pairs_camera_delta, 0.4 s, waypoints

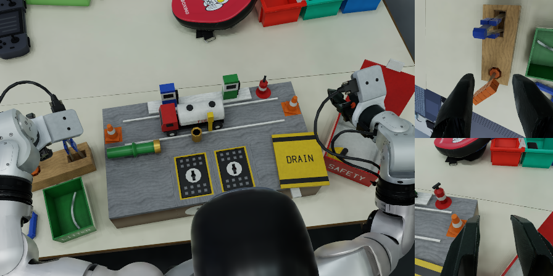R 266 -98 799, -31 -56 77, 94 -30 16, 28. L -317 14 764, -9 14 99, 38 92 -10, 33. Camera 849, 0 -47 -88

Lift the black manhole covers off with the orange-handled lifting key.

R: position x=+0 y=+0 z=+0 grip=+1 | L: position x=-32 y=+8 z=+7 rotation rx=-12.3 ry=-5.8 rz=+24.8 grip=+1
